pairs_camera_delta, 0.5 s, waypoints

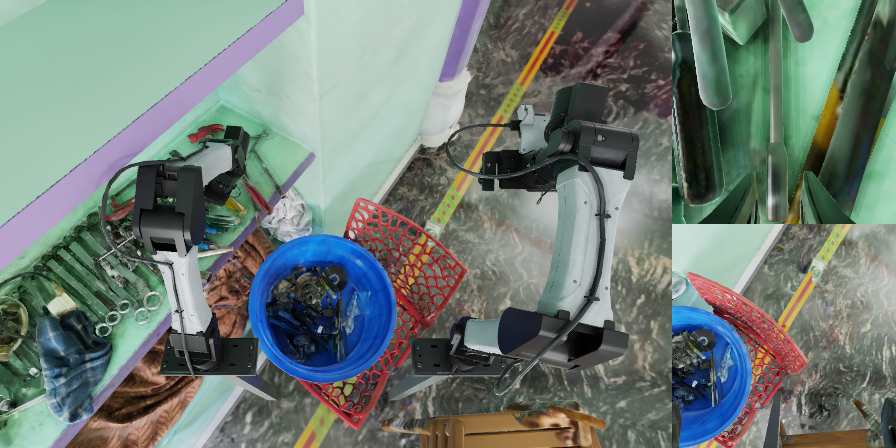R 326 -88 698, -1 2 100, 100 2 1, 98. L -336 -78 993, -54 28 79, 26 -84 48, 23. Camera 868, 1 -49 -87

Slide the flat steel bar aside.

R: rotation rx=+0.1 ry=+0.0 rz=+0.0 | L: position x=-4 y=+12 z=+19 rotation rx=-1.0 ry=-0.1 rz=+0.1 grip=-1
